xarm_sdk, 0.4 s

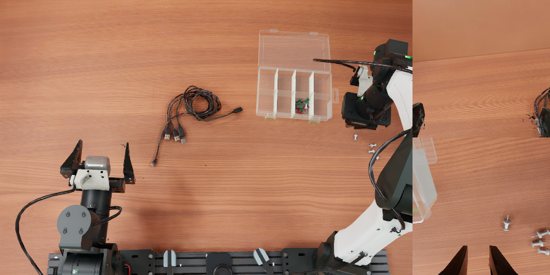R 327 -338 64, -6 1 -100, -22 -98 0, 18. L 244 240 173, 100 -3 -9, -4 -99 -13, 93. Camera 43 19 881, 30 1 -96, -1 -100 -1
right.set_servo_cartesian([326.5, -337.9, 64.3, 179.9, 3.4, -12.8])
right.set_gripper_position(168)
left.set_servo_cartesian([244.2, 239.7, 173.5, -124.0, -80.9, -58.1])
left.set_gripper_position(850)

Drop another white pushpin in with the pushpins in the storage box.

right.set_servo_cartesian([312.7, -364.9, 58.9, 179.9, 1.5, -12.4])
right.set_gripper_position(166)
left.set_servo_cartesian([244.2, 239.8, 173.6, -123.8, -81.0, -58.3])
